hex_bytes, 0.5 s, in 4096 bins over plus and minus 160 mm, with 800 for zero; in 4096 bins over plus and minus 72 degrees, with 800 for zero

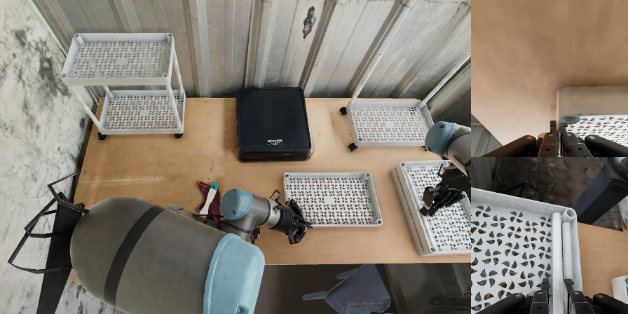R 596 829 260, -24 87 -43, -95 -29 -6, 20. L 235 865 223, 74 67 1, -1 0 100, 4. Camera 891, 2 88 47, 100 -2 0

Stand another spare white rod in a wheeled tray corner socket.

80C7987D68C17FB85AC6C800800800800800800FFF
